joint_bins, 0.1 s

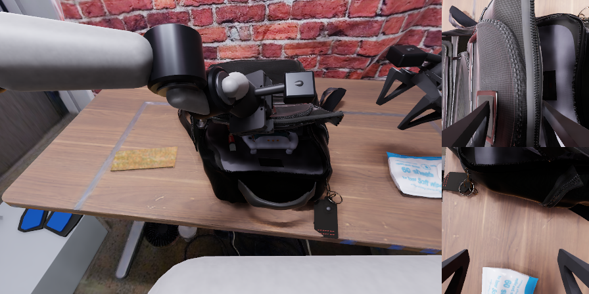R joints -58 90 -46 -111 27 8 -80, 439 -302 207, 0 41 -91, 100 -1 -1, 84. L joints -84 58 -79 -136 37 31 -15, 411 -34 212, 39 -58 -71, -86 3 -51, 49. Torso joints 629. Base. Camera 64 61 484, 70 0 -71, 0 -100 0

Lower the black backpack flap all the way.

128 128 128 128 128 128 128 239 128 127 125 126 125 129 133 163 128 128 128 128
